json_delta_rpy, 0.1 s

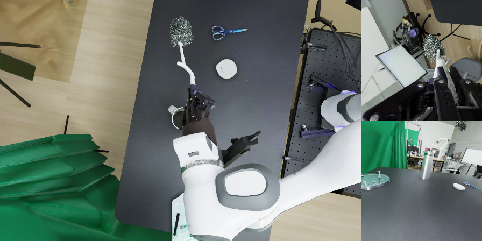R 639 124 564, 23 -82 -53, 34 57 -75, 12. Camera 647 236 1257, 1 -5 -100, -98 -21 0

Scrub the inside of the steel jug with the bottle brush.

{"arm": {"position": {"x": -0.8, "y": 4.8, "z": -0.9}, "rotation": {"roll": 3.9, "pitch": 1.1, "yaw": 0.0}, "grip": 0.00}}
